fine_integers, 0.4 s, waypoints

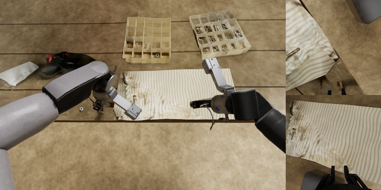R 505 -185 111, 40 28 -87, 24 -95 -20, 20. L 527 175 35, 9 15 -98, -86 52 0, 22. Camera 156 -7 858, 46 2 -89, 1 -100 -2
50541,-18501,11094,-28068,-2859,-6376,1970,52678,17500,3521,-14692,25987,1375,2195

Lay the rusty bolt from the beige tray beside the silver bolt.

50547,-18520,11087,-28072,-2861,-6382,1956,52207,19825,3036,-16499,24567,1598,2225
